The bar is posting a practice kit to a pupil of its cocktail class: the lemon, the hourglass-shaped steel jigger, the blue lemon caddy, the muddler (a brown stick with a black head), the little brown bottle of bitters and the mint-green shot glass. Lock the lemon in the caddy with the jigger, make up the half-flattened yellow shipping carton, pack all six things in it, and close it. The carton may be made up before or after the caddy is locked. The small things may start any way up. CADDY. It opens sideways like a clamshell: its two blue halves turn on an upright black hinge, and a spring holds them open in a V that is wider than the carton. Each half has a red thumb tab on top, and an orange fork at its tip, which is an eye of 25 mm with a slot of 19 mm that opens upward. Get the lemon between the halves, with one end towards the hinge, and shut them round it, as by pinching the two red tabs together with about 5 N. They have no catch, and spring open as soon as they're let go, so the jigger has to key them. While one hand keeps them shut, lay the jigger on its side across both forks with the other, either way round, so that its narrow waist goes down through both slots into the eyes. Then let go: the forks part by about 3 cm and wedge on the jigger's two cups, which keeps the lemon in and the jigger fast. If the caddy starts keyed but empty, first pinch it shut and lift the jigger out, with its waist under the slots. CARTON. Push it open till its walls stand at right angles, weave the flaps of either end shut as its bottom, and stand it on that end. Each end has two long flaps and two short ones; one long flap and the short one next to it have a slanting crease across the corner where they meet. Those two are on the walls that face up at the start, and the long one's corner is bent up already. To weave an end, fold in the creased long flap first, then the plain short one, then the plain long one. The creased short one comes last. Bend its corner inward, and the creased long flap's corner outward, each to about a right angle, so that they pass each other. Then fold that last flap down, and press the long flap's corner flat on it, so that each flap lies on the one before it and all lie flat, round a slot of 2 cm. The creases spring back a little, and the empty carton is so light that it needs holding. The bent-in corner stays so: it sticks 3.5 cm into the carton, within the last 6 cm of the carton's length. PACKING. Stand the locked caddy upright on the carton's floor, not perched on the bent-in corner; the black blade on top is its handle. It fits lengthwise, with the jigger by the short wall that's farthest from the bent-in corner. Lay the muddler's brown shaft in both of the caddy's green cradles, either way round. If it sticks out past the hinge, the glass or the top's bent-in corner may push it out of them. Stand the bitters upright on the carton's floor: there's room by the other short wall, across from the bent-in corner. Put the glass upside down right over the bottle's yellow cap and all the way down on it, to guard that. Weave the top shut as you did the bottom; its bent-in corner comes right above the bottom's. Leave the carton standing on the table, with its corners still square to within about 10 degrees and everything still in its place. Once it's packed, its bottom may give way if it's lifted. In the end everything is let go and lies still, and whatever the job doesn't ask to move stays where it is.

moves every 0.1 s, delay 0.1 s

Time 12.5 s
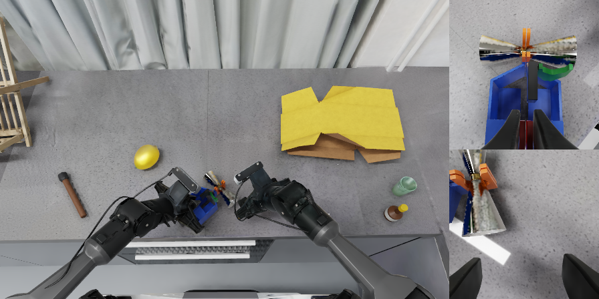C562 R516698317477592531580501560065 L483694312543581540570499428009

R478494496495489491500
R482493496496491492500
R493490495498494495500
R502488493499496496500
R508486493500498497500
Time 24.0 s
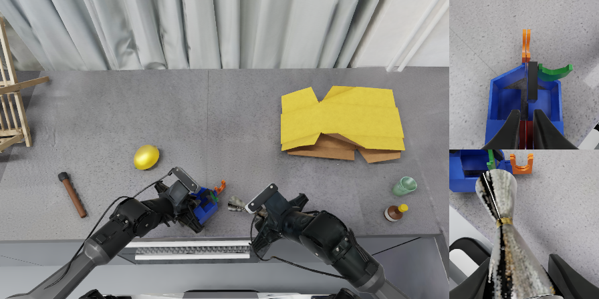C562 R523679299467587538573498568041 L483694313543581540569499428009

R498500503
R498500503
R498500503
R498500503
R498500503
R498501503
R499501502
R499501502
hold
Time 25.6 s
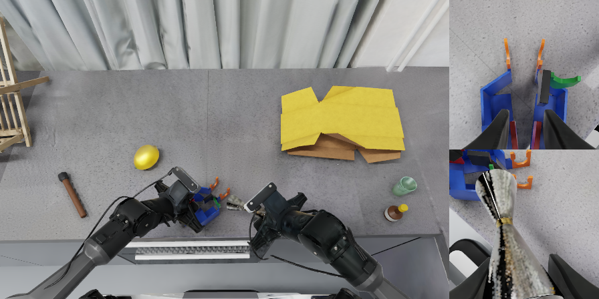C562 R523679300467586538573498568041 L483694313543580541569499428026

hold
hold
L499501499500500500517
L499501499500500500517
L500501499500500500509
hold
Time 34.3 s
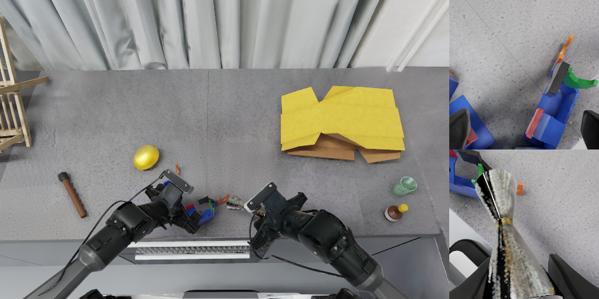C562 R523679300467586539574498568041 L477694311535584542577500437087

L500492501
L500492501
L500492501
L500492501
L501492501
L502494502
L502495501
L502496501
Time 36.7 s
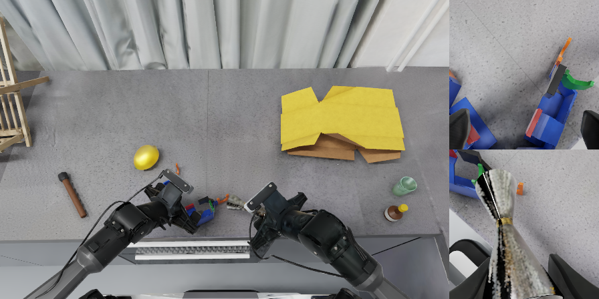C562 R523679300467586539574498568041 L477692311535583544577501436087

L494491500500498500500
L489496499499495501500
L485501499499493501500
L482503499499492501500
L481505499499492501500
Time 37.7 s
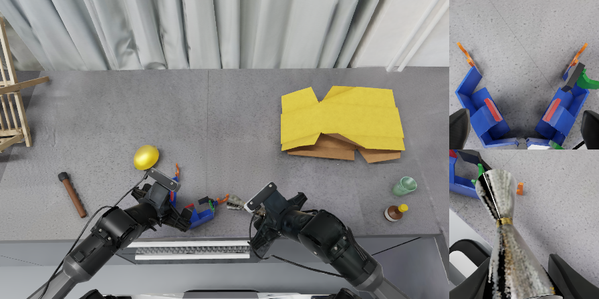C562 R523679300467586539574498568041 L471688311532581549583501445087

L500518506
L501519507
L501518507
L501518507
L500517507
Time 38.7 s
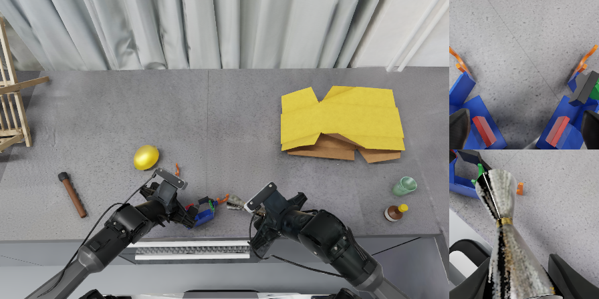C562 R523679300467586539574498568041 L474696315532581549583501445087

L497511503499500502474
L496509502499500502485
L496510500
L496510500
L496510500
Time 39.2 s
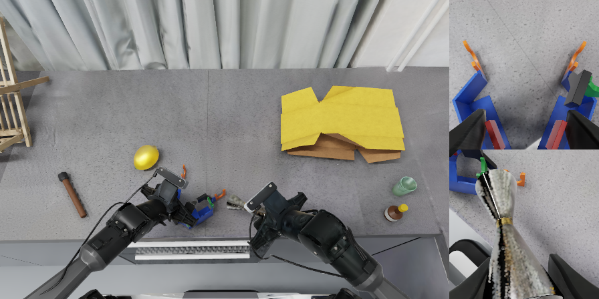C562 R523679300467586539574498568041 L474696316532581550584501445061

L496510500
L496510500
L496510500
L496510500
L496510500
L496509500
L496509499
L497508499
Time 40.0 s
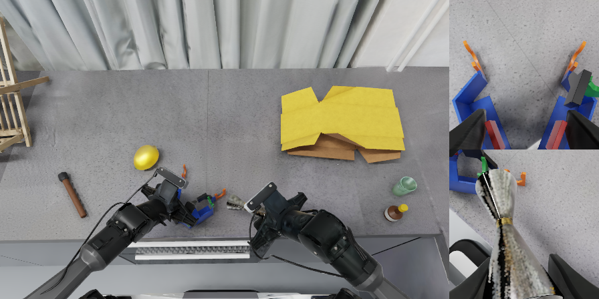C562 R523679300467586539574498568041 L474696316532580550583501445061

L497507498
L497507498
L497507498
L495493499
L493480499498499502500
L485462504498498502500
L481445509
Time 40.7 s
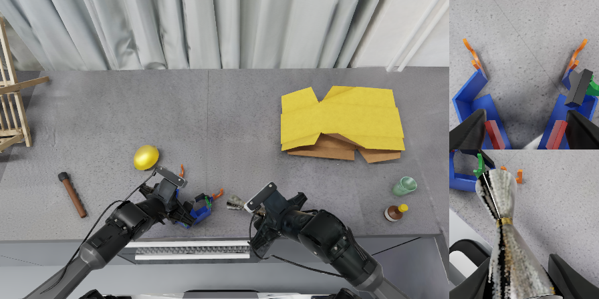C562 R523679300467586539574498568041 L472695316529583548584502445061

L474436515
L469434517501500497500
L465448518502502496500
L465462518503504496500
L466478520504505495500
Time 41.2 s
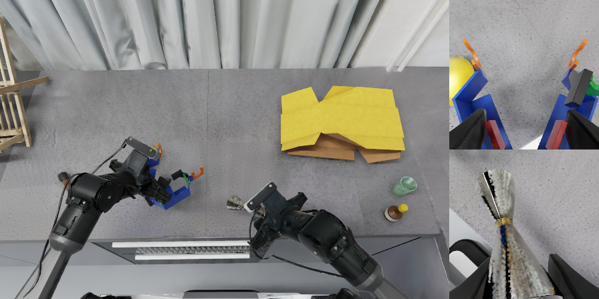C562 R523679300467586539574498568041 L458675324527583549585503448061

L467484522505505494500
L468486524507506494500
L469485524509507493500
L473493523508507493500
L477500521507507494500
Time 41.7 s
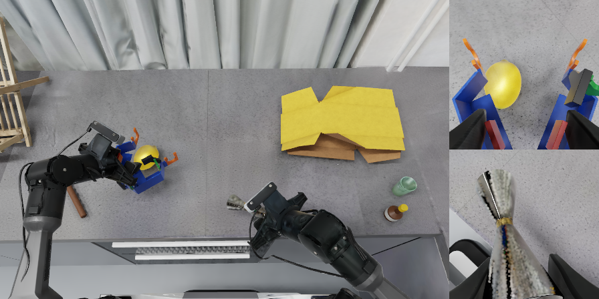C562 R523679300467586539574498568041 L437674335532579552583504444061

L487510514503505495500
L496517508499504495500
L504520504496502495500
L508519501495501495500
L510507500498501495500
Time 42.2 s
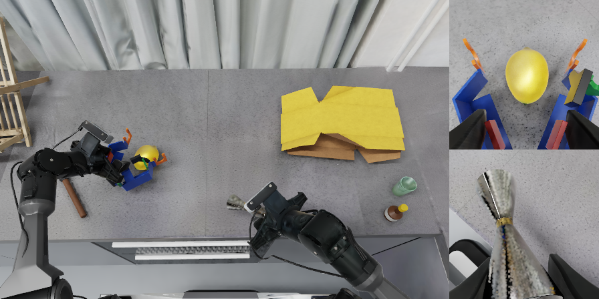C562 R523679300467586539574498568041 L430684339533581548581502441061

L512497499500501495500
L513491498502502495500
L513489498502502495500
L513489498502502495500
L513489498502502494500
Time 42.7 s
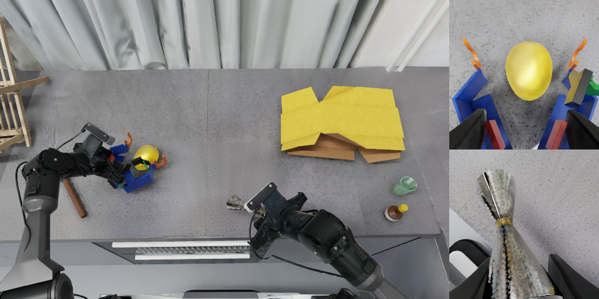C562 R523679300467586539574498568041 L430687340532582546581501441061

L513489498502502494500
L513489497501501494500
L513489497501501494500
L513489498501501494500
L513489498501501494500
L513488498501501494500
L513488497502501494500
L513488497502501494500
L513488497502501494500
L513487498502501494500
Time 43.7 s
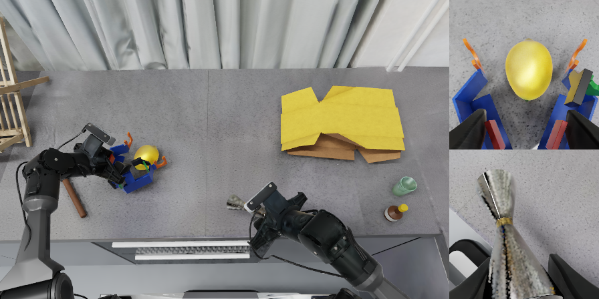C562 R523679300467586539574498568041 L429688340533583546581501441061

L513487498502501494500
L513487498502501494500
L513487498502501494500
L513487498502501494500
L513487498502501494500
L512488497501501495500
L510490497501501496500
L507492498
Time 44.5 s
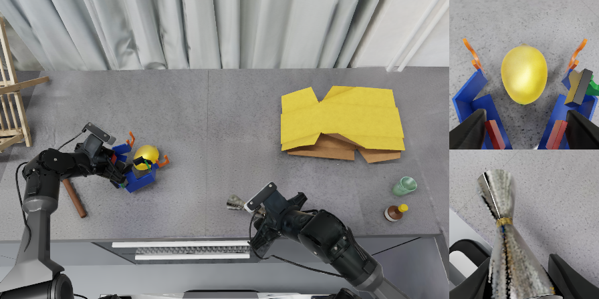C562 R523679300467586539574498568041 L431687339535581546580499440061

L505493499
L504494499
L504494499
L505498502
L506502505502500500500
L507508507
L506514508500499501500
L506517510
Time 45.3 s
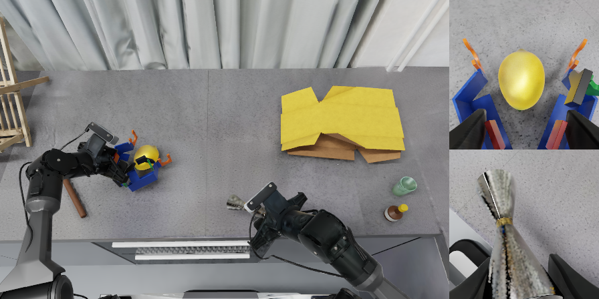C562 R523679300467586539574498568041 L433687341535581548580500440061

L508516512
L509514514
L509511515
L509506515
L508501515
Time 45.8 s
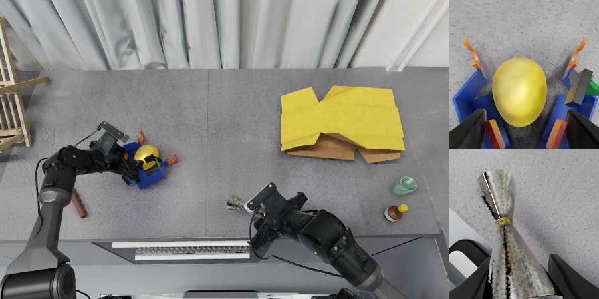C562 R523679300467586539574498568041 L437694345535581546580499440061

L507497514503500501500
L504496510503500501500
L503495509
L503495509
L504495510
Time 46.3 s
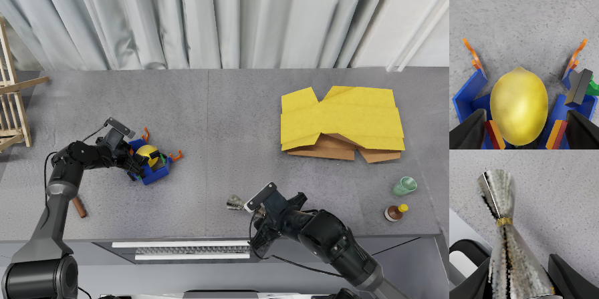C562 R523679300467586539574498568041 L439695349536581546580499440061

L504495510
L504495510
L502494507
L500494505503499501500
L499493504503499501500
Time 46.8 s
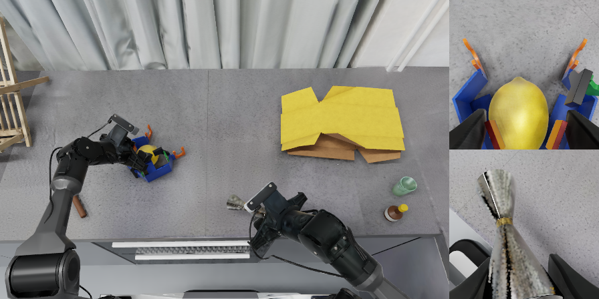C562 R523679300467586539574498568041 L441695351536581546580499440061

L499494503503500502500
L499494502
L499494502
L499494502
L499494502
L499494502
L499494502
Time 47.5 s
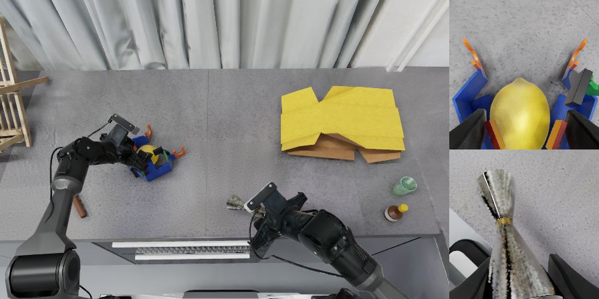C562 R523679300467586539574498568041 L441695352535581546580500440061

L499494502
L499494502
L499494502
L500495502
L500496501
L500497500
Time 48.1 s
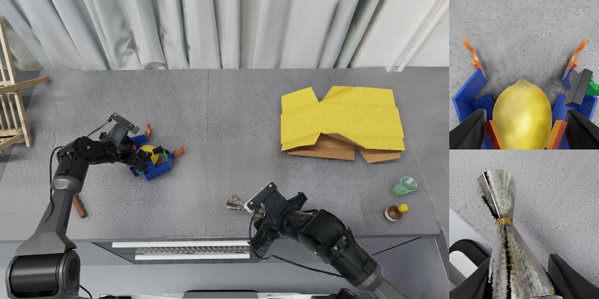C562 R523679300467586539574498568041 L441695352534581547580501440061

L500497500
L500497500
L500497500
L500497500
L500497500
L500498500
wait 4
L499503500499499500500
L499506500
L498508500498500500500
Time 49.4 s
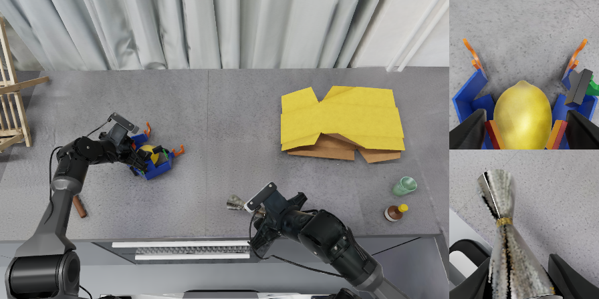C562 R523679300467586539574498568041 L441694352534581548580502441061

L498510500
L499510499497500500500
L499510499497500500500
L499509499
L499509499
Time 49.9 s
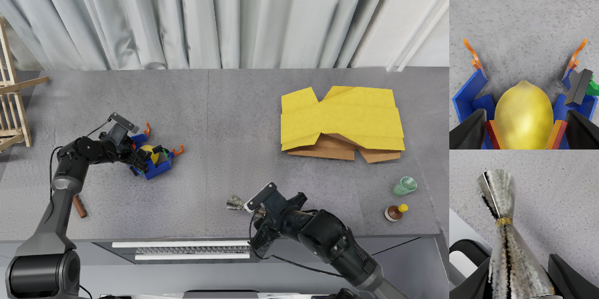C562 R523679300467586539574498568041 L441695353534581548581502441061

L499508499
L499508499
L499508499
L499508499
L499508499
L499507499
L499505498
L499503498
L499502498
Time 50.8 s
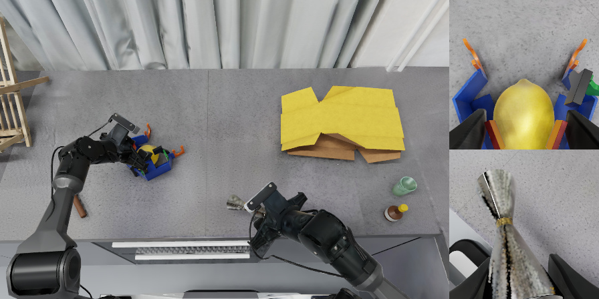C562 R523679300467586539574498568041 L441696353534582547581501441061

L499502499
L499502499
L499502499
L499502499
L499502499
L499502499
L499502499
L499501499
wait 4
L500501499499500500494
L500501499499500500494
L500501499499500500488
L500501499500500500488
L500501499500500500488
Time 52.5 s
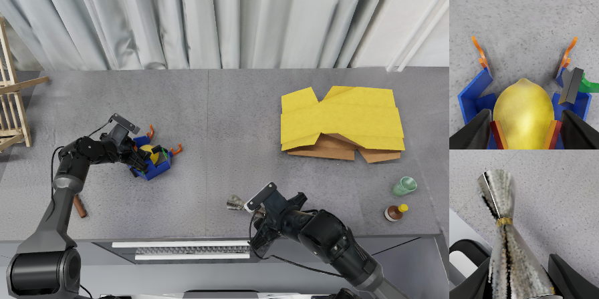C562 R523679300467586539574498568041 L441696353534582547580501441048

L500501499499500500488
L500501499499500500488
L500501499500500500488
L500500499500500500488
L500501499500500500488
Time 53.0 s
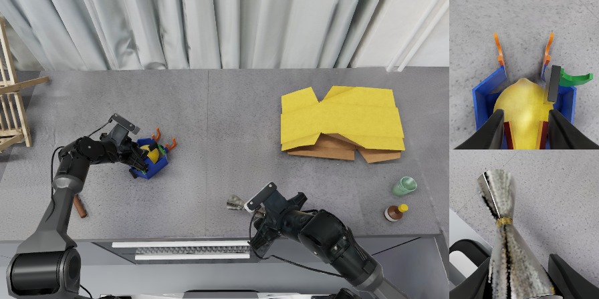C562 R523679300467586539574498568041 L441696353534582547580501441029

L500501499500500500488
L500501499500500500488
L500501499500500500488
L500501499500500500490
L500501499500500500492
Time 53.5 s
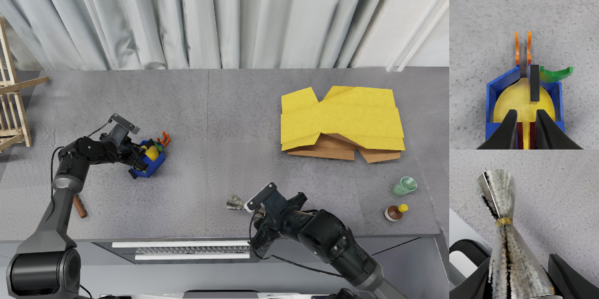C562 R523679300467586539574498568041 L441696352534582547581500441011

L500501500500500500494
L500501500500500500495
L500500500500500500495
L500500500500500500504
hold
hold
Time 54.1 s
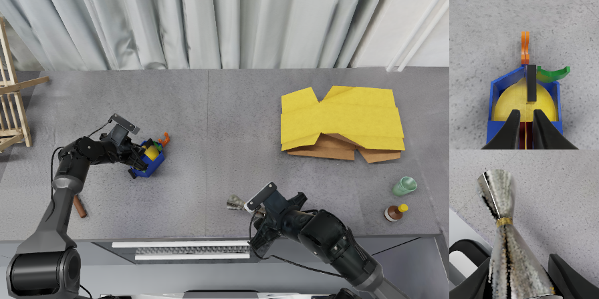C562 R523679300467586539574498568041 L441696352534582547581500441009

hold
R491497510501499502490 L500497500500497500500
R483494520502499503490 L500493501500494500500
R468492535503497505490 L501493502500490500500
R456492544503496507490 L503493502501486501500
R447491553504495510490 L503497503502487501500
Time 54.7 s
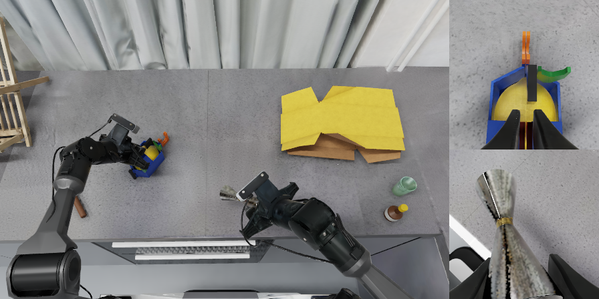C562 R517678308465585540573498568041 L441696352531582548584499446009

R442488557505494512490 L502501503502489501500
R441484560508493514490 L500501503502493501500
R441479560510493515490 L500500502501496501500
R441474559512494516490 L500500501
R441470558514494517490 L501500500500499500500
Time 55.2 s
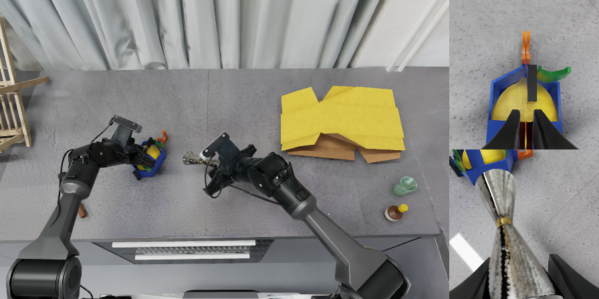C562 R492679333452577541567503574041 L442696353525582551590500456009

R443464557517495519490
R444459557519495521490
R448456554520496522490
R452453551521496522490
R463469538518497518490
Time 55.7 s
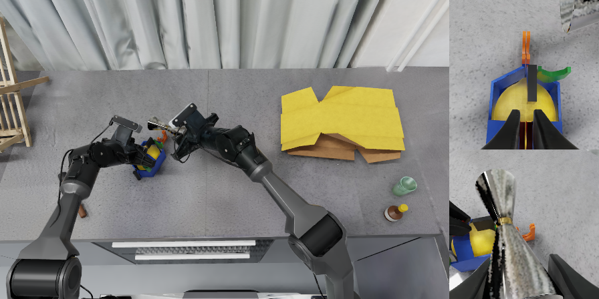C562 R465680362434557548560502580041 L442696353525582551590500456009

R473483528514498515490
R486492514509500510490
R494493506506501508490
R499487501505502507490
R499483499505501506490
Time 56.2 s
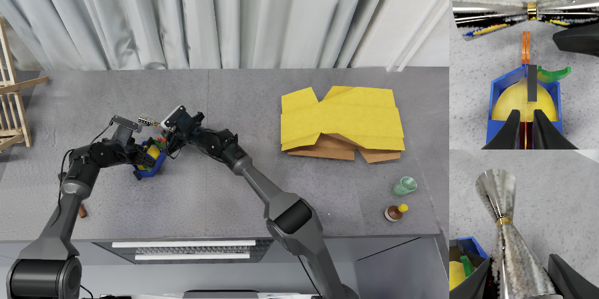C562 R458696370431553549558501581041 L442696353525582552590500457009

R500470498506501507490
R500459497506501507490
R500450496506501508490
R499447496506501508490
R499447496506501508490
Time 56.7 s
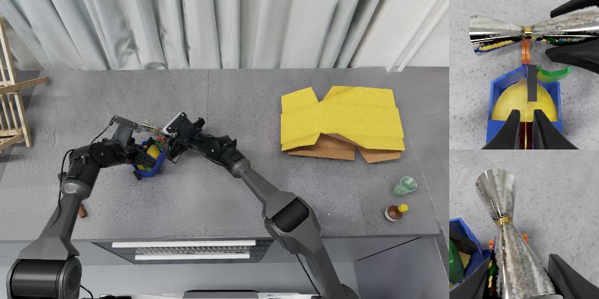C562 R458704371432554549558501581041 L442696353525582552590500457009

R499447496506501508490
R499447496507501508490
R499447496507501508490
R499447496507501508490
R499448495506500508490
R499448494506500508490
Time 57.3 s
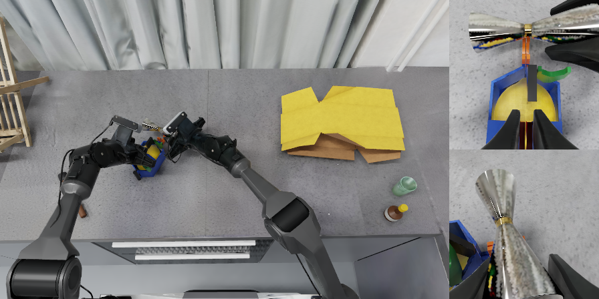C562 R458703371432553550559500581041 L442696353525582552590500457009

R499448494506500508490
R499449494505500508490
R500449495505501508490
R500449495506501508490
R500449494505500508490
R500449495506500508490
